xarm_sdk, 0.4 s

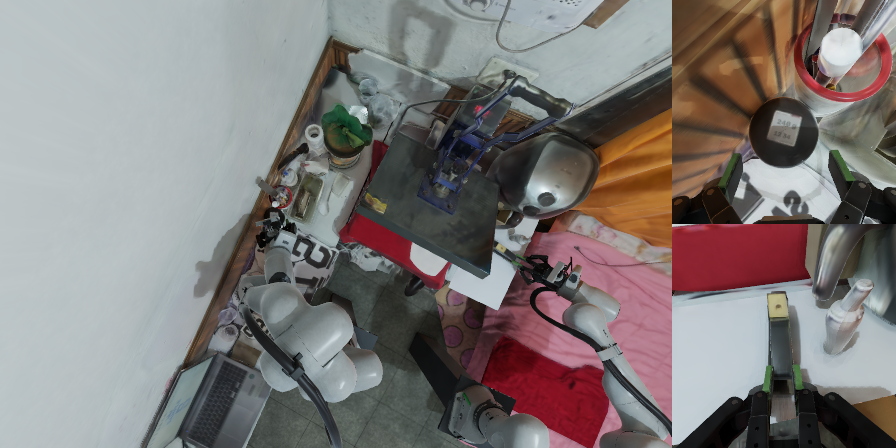R 590 -211 12, 15 85 -50, 98 -18 -1, 24. L 320 721 49, 42 40 -81, 68 -73 0, 91. Camera 377 489 1319, 3 2 -100, 41 -91 0
right.set_servo_cartesian([590.5, -211.1, 11.5, -179.1, -60.1, 79.1])
right.set_gripper_position(225)
left.set_servo_cartesian([320.2, 721.0, 48.7, -179.7, -35.6, 43.1])
left.set_gripper_position(850)

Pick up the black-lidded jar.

right.set_servo_cartesian([588.9, -210.6, 11.5, -179.5, -60.2, 79.4])
right.set_gripper_position(470)
left.set_servo_cartesian([333.1, 737.1, 19.5, -180.2, -35.5, 43.7])
